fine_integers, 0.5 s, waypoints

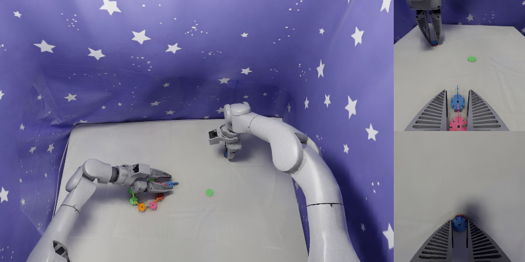R 577 -109 25, 0 -1 -100, 99 11 0, 29. L 447 153 44, 6 -76 -64, -100 -8 0, 43. Camera 20 60 1281, 47 -3 -88, -5 -100 0
57679,-10925,2479,20941,23327,-165,2908,44735,15266,4415,17791,-16456,8271,4333

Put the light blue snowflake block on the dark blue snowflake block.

57688,-10792,2436,20932,23335,-49,3472,44731,15274,4407,17799,-16460,8281,4333
